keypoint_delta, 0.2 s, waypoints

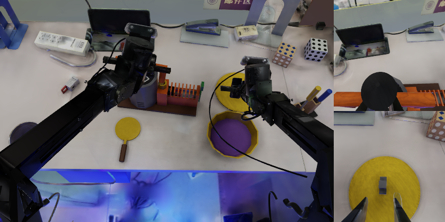R 253 751 494, 7 70 71, 99 1 -11, 33. L -61 615 499, 8 55 83, 98 9 -15, 19. Camera 840, 1 88 47, 100 -1 0

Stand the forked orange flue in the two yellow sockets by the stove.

R499500501498501502507500500 L493501499487489509524494502
